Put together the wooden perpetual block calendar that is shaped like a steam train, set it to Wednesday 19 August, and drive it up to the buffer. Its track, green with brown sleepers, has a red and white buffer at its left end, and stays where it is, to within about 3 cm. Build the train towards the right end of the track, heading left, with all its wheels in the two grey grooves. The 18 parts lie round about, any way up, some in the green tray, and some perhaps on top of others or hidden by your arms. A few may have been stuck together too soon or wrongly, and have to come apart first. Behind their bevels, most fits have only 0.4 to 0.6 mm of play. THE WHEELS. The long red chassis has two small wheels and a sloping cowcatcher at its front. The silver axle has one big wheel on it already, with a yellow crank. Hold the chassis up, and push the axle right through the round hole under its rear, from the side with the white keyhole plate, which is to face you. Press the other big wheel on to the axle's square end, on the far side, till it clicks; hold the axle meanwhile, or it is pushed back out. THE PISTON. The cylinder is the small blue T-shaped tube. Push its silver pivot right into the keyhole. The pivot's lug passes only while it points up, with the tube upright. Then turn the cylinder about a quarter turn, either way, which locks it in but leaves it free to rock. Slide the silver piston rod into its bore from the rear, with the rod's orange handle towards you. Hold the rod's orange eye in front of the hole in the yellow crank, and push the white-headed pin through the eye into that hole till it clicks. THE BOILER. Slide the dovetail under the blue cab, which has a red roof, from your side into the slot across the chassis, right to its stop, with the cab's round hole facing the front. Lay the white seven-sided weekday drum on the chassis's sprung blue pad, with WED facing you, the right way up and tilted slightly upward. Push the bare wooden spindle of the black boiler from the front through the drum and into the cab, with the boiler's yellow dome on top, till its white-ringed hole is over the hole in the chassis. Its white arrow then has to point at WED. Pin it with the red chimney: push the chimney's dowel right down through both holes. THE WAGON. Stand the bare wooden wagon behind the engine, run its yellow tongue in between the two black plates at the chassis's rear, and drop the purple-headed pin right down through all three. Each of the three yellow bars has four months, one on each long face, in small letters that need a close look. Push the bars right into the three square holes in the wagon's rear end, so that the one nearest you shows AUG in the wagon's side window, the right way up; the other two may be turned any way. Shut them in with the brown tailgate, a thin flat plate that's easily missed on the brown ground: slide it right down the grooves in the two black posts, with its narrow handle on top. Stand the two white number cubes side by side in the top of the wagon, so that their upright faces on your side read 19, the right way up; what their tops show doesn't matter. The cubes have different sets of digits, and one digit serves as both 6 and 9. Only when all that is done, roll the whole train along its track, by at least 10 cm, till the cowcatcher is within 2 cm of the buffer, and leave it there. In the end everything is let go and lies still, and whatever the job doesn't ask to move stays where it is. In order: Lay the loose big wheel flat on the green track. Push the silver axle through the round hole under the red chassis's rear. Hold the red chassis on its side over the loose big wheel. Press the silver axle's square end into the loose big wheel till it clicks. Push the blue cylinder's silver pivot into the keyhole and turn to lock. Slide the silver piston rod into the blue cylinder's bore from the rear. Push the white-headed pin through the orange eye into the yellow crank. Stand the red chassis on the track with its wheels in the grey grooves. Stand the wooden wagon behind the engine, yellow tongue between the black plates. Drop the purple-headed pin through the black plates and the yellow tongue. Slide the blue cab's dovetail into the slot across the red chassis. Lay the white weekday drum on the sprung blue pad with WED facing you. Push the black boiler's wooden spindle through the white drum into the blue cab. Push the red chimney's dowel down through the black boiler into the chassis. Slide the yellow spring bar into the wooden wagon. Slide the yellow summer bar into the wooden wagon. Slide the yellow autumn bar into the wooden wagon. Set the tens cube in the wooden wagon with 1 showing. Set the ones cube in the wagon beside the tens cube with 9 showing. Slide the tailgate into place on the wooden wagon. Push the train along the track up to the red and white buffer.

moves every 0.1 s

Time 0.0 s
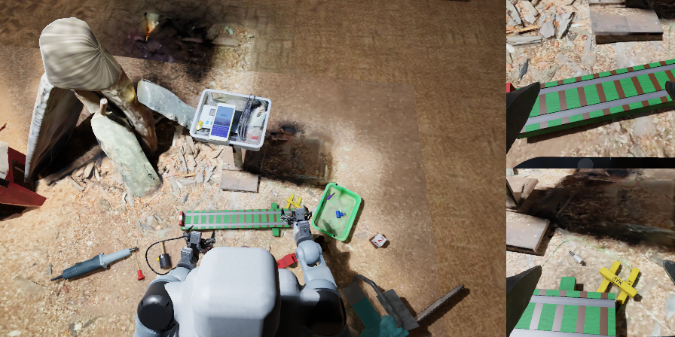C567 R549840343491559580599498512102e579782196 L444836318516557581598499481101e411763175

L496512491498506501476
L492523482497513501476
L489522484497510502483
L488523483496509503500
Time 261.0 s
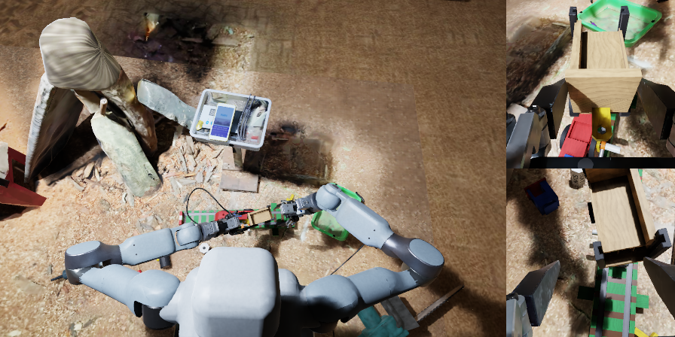C567 R526820324440580495479490597074e628731264 L500819323579550535531515406056e365746266

R478496504505495496500
R482499504504496496500
R481498502503495497500
R486499502503496498500
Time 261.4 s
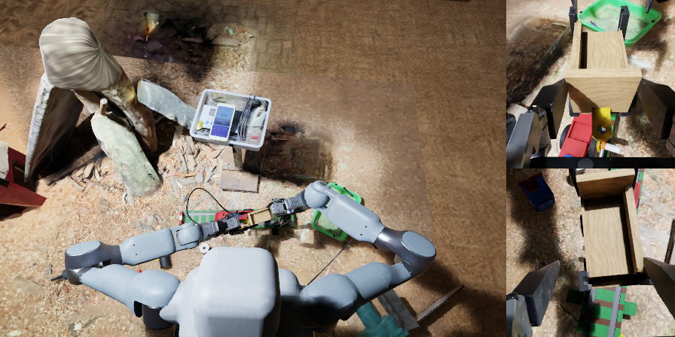C567 R519819325445583496472486595074e625733271 L500819323579550535531515406056e365746266

R489499501502497498500
R491500501
R491499501502498499500
R492500501502498498500
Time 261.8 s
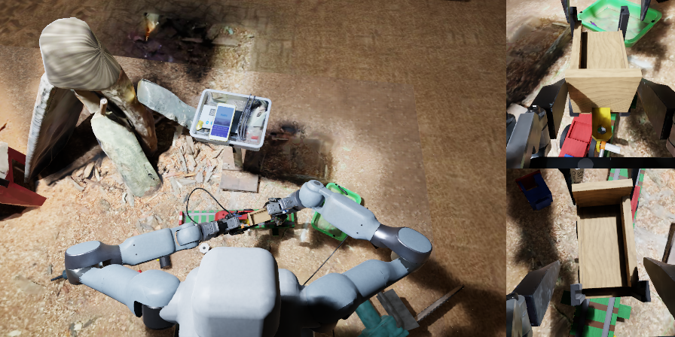C567 R516819326447585496469485594074e623734274 L500819323579550535531515406056e365746266

R491499501502498498500
R492499501e495506505
R496499500e497506502
R498499500
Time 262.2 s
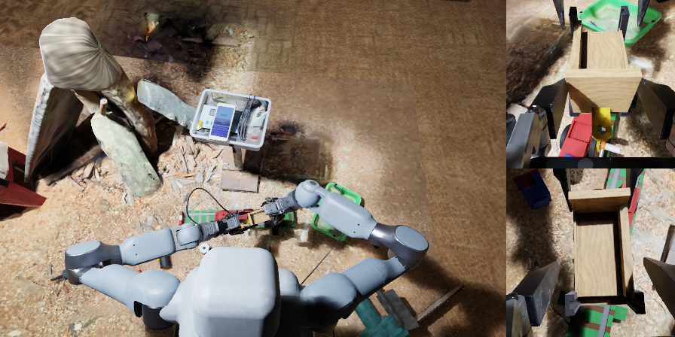C567 R513819326448585497468484593074e622735276 L500819323579550535531515406056e365746266

hold
hold
hold
R494509499
R490516499500500501500
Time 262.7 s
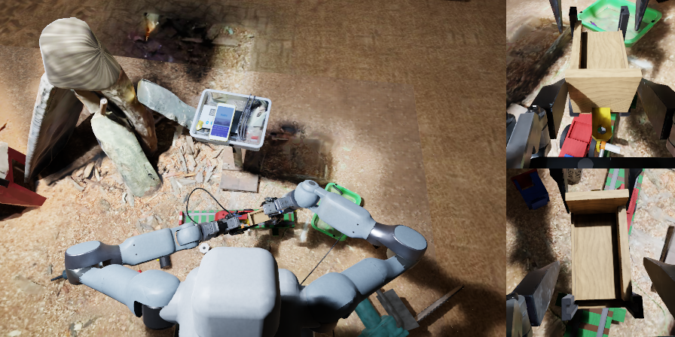C567 R512821327448585497468483593074e621736276 L500819323579550535531515406056e365746266

R489519498
R493516498
R493512498
R495510499
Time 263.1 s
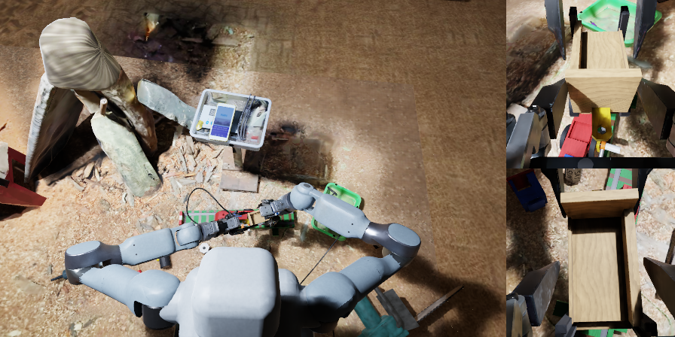C567 R508826326447585497468483593074e619739278 L500819323579550535531515406056e365746266

R496509499500500501500
R497508499
R497508499
R495507499
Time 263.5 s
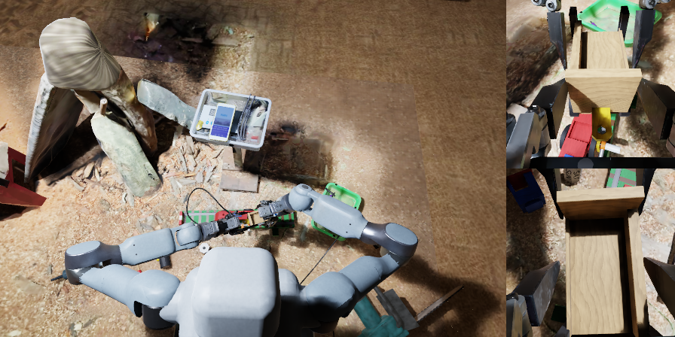C567 R507829326446584497468483593074e618741279 L500819323579550535531515406056e365746266

R496507499
R498504499
R500502500
R500501500500500500460
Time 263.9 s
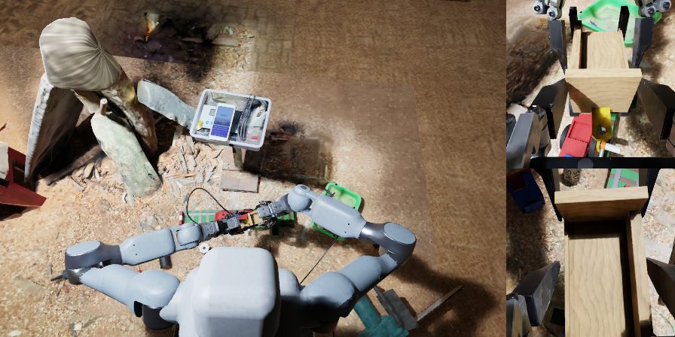C567 R506830326446584497468483593069e618742279 L500819323579550535531515406056e365746266

R500501500500500500460
R500501500500500500460
R500501500500500500460
R500501500500500500460
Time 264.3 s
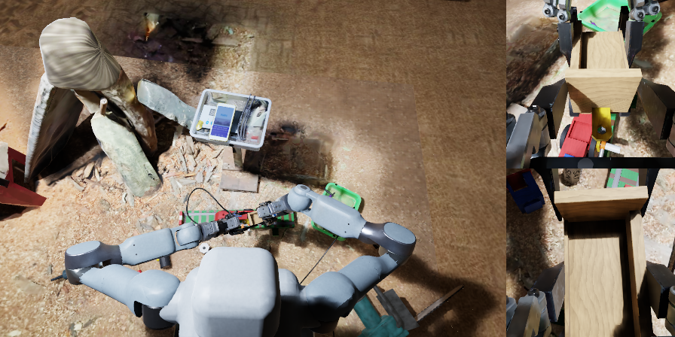C567 R506830326446584497468483593057e618742279 L500820323579550535531515406056e365746266

R501500500500500500460
R501500500
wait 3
L501500500500500500514
L501500500500500500514
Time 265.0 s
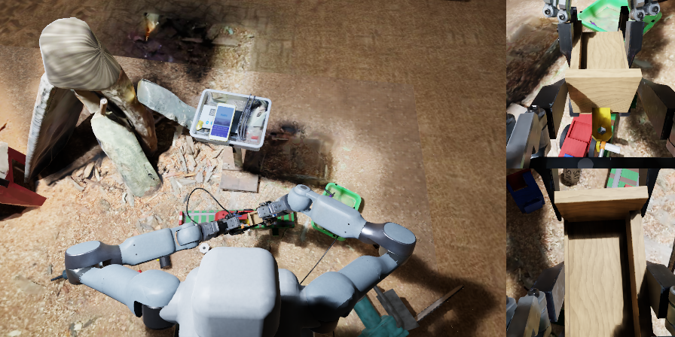C567 R506830326446584497468483593057e618742279 L501819323579550535531515406061e365746266

L500500500500500500512
hold
hold
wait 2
L493497497
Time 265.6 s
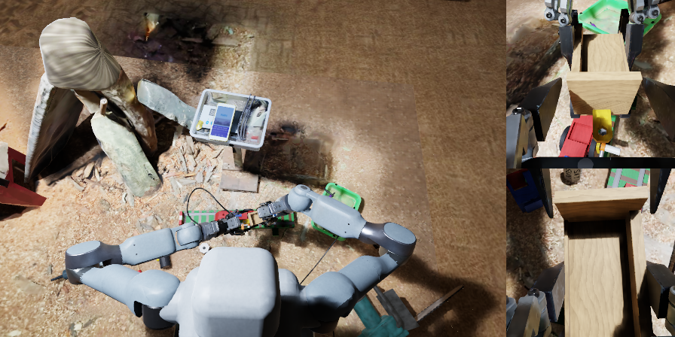C567 R507831326447584497468483593057e618742279 L500819323580550535531515406069e364745265

L488494495
L483490492
L481487490
L488492493
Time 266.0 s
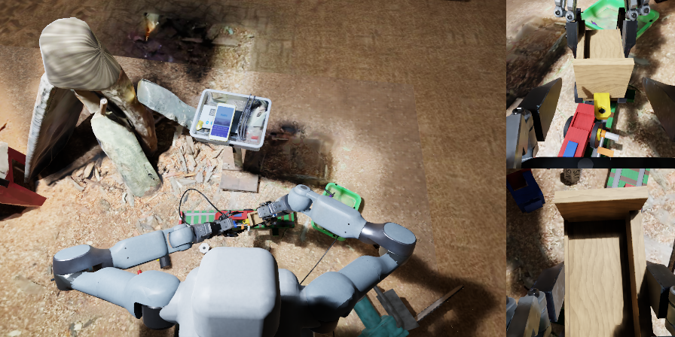C567 R506830326446584497468483593057e618742279 L494815321579550535531515406069e361739261

L497498496
hold
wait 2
R509512504499503499490 L495497497
R517523508497506499490 L489493494
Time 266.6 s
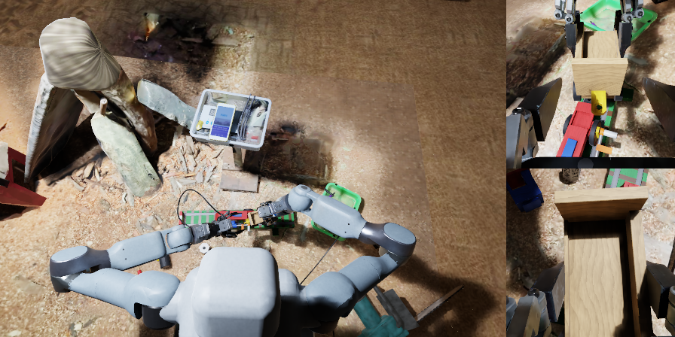C567 R508832327446584498470484594057e618742279 L492814320580550535531515406069e360737260

R524530510496507498490 L486492494
R525531509495507498490 L493495496
R524531509495507498490 L498498499
R523530509496507498490
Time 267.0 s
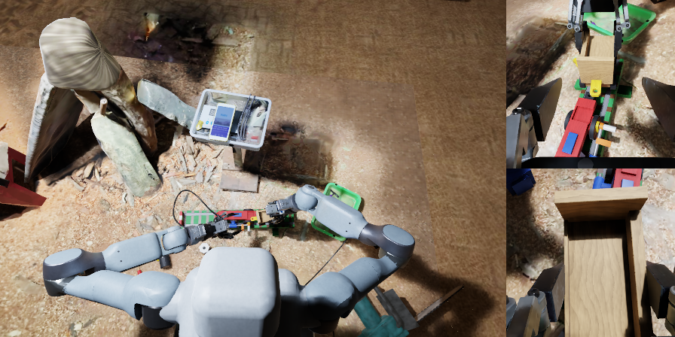C567 R517844331448585498479490597057e618744277 L489812318579550535531515406069e358733258

R522529509496506499490
R523530509496506499490
R517523507497505498490
R516521505497505498490
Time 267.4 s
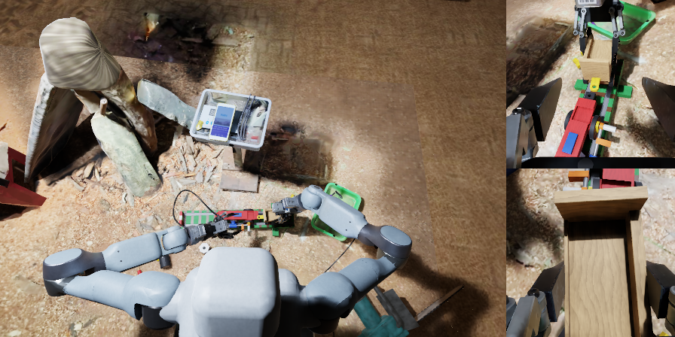C567 R525853334449586498486495599057e617747277 L489812318579550535531515406069e358733258

R514521506497505499490
R514519505497504499490
R512516504498503499490
R510514503498502499490e497509498
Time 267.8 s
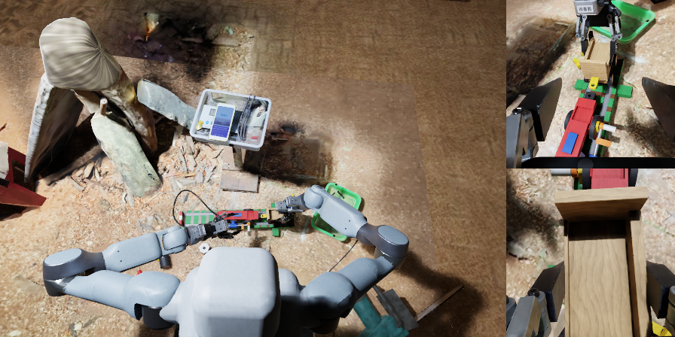C567 R530859336450586497491498600057e616749277 L489812319579550535531515406069e358733258

R510513503498502499490e497509498
R506509503499502500490
R505507503499502500490
R505507502
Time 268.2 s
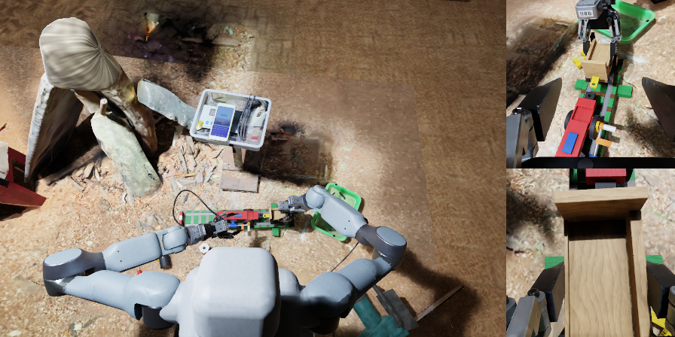C567 R532862337450587497494500600057e615751277 L489812319579550535531515406069e358733258

R504507502499502500490
R504507502
R504507502499501500490
R504506502
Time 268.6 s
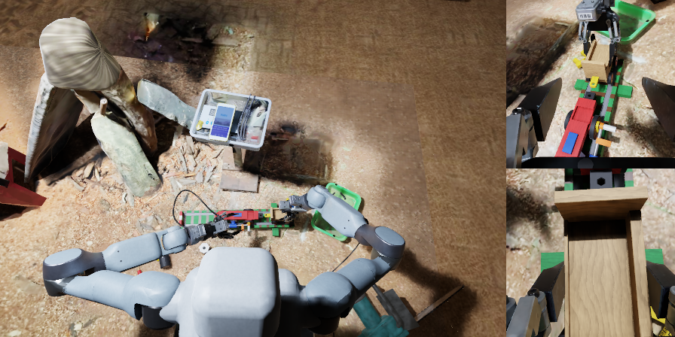C567 R534865338450586497496501600057e614752277 L489812319579550535531515406069e358733258

R503504501
R501502499
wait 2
R499503500
R499506500
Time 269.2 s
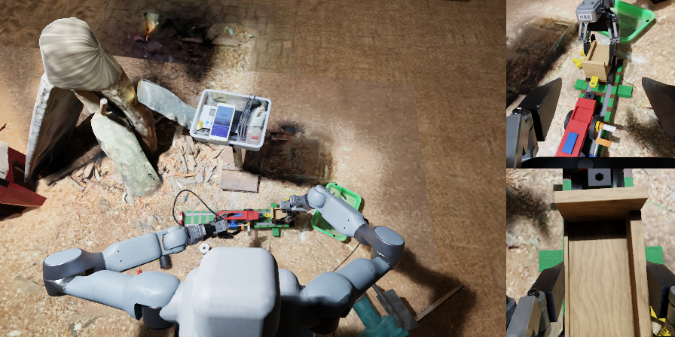C567 R534866338450586497496501600057e614752277 L489812319579550535531515406069e358733258

R500507500
R501508500
R501509500500501499490
R500508499
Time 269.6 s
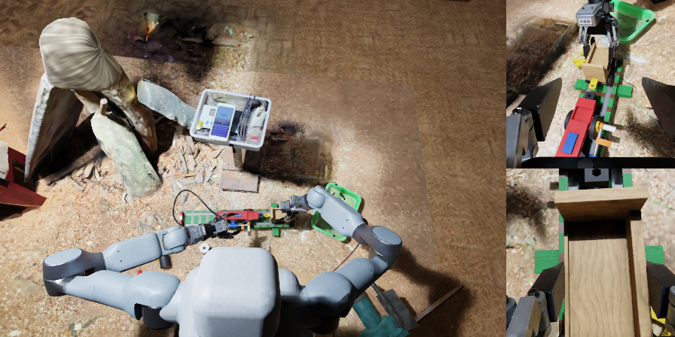C567 R534868339450586497496501600057e613754278 L489812319579550535531515406069e358733258

R500506498
R501506499
R501506499
R501506499
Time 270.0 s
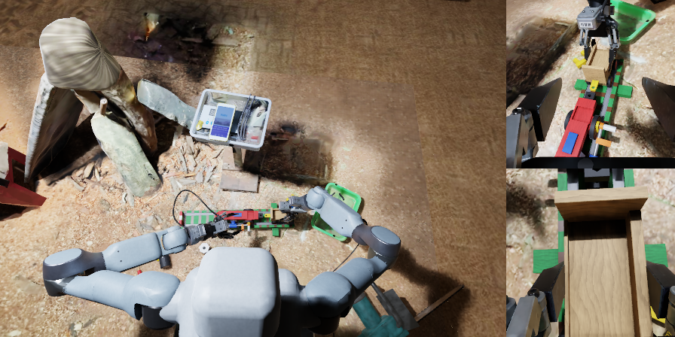C567 R534870339450587497497501600057e612754278 L489812319579550535531515406069e358733258

R501505499
R501504499
R500502499
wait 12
R498501499
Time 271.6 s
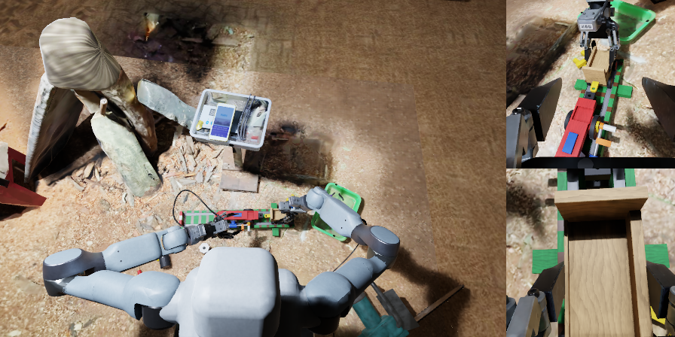C567 R534871338450587497497501600057e612755278 L489812319579550535531515406069e358733258

R495501499
R494501499
R494500499
R494500499
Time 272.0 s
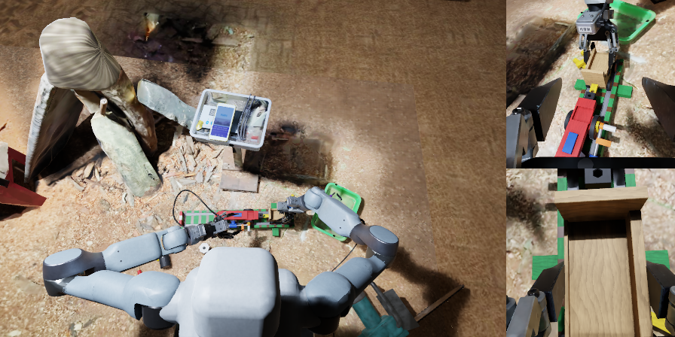C567 R532871338450587497497501600057e611755279 L489812319579550535531515406069e358733258

R493500499
R493500499
R493500499
R493500499
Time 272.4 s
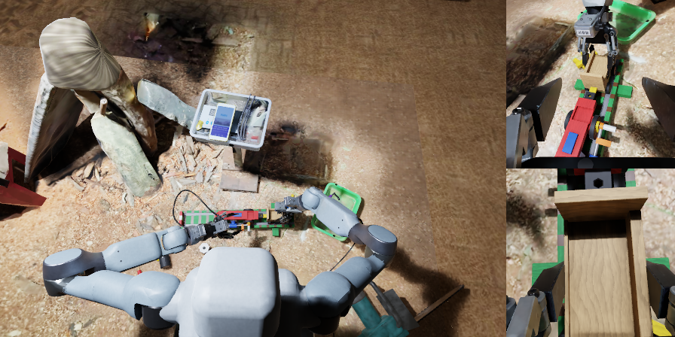C567 R529871338450587498497501600057e610756279 L489812319579550535531515406069e358733258

R492500499
R495500500
R498500500
hold
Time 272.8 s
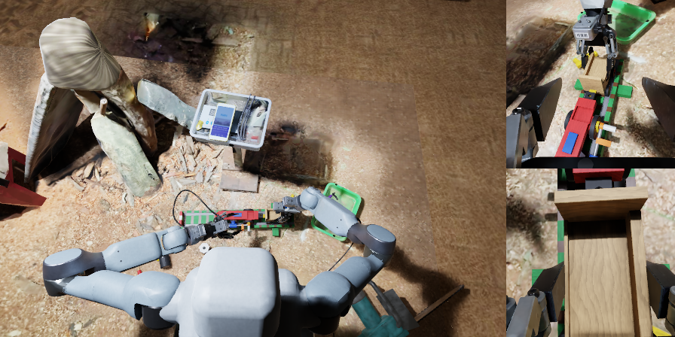C567 R527871338450587497496501600057e609756280 L489812319579550535531515406069e358733258

hold
hold
R500500500500500500514
R500500500500500500512
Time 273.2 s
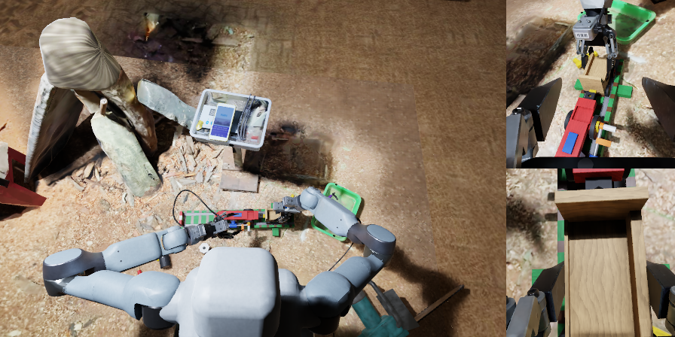C567 R527871338450587497496501600061e609756280 L489812319579550535531515406069e358733258

R500500500500500500510
hold
hold
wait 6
R507488500
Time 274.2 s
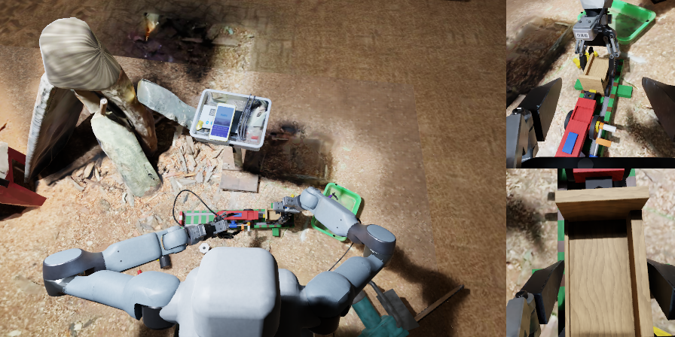C567 R528870338450587497496501600067e610756279 L489812319579550535531515406069e358733258

R513476501
R517471506
R514472507501499499500
R512480506501498498500
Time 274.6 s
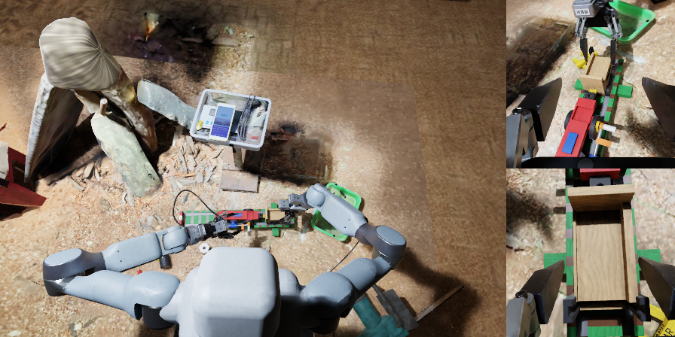C567 R534861338452587496496502600067e615750277 L489812319579550535531515406069e358733258

R511485508502498498500
R512488508502498497500
R514489508502497496500
R519487511502496495462
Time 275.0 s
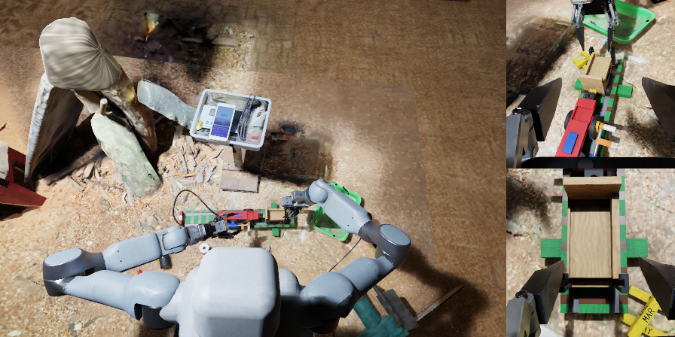C567 R539857341456590496492500600062e616747278 L489812319579550535531515406069e358733258

R526486513503495494462
R532489516504494492473
R534492516504493491491
R532494516503493492500
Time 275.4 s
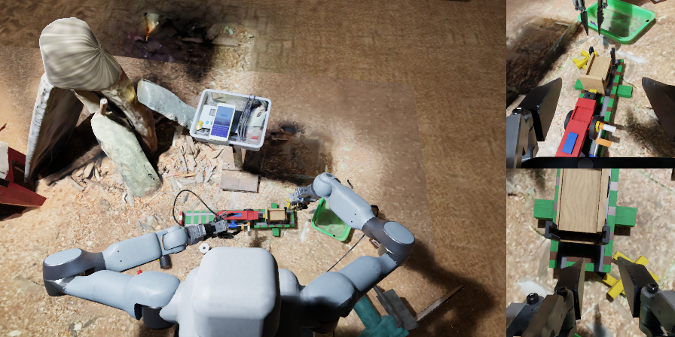C567 R552853346467594497482497598030e617742279 L489812319579550535531515406069e358733258

R534497517503494492500
R535501517504494491500
R534503516504493491500e498500503
R520502510502495495500e498502501
